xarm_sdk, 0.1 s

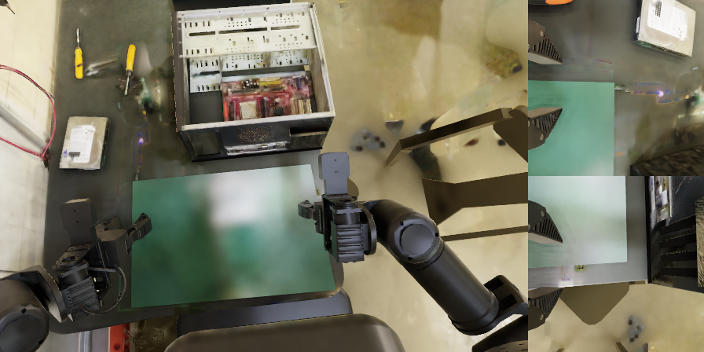R 325 -156 32, 37 0 -93, -3 -100 -1, 54. L 337 282 36, 53 1 -85, 0 -100 0, 54. Camera 151 -4 817, 31 -4 -95, -11 -99 0
right.set_servo_cartesian([325.3, -156.0, 32.2, -179.3, -22.0, -2.1])
right.set_gripper_position(429)
left.set_servo_cartesian([337.2, 281.7, 35.6, -179.7, -32.3, 0.0])
left.set_gripper_position(424)

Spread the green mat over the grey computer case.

right.set_servo_cartesian([326.3, -156.8, 24.1, -180.0, -21.9, -1.8])
right.set_gripper_position(440)
left.set_servo_cartesian([335.3, 280.7, 26.4, -179.8, -32.0, 0.1])
left.set_gripper_position(430)
